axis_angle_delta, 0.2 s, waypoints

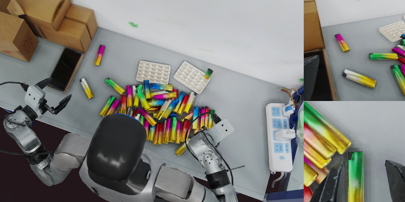R 207 -222 55, 40 -25 -88, -58 -81 -3, 36. L 168 289 170, 90 -35 -25, -35 -94 4, 82. Camera -75 -104 1261, 27 9 -96, 33 -94 0

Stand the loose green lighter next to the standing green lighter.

right position: 0.1 1.0 -2.2; rotation: -0.08 0.77 0.63 3.6; gripper: 3.5
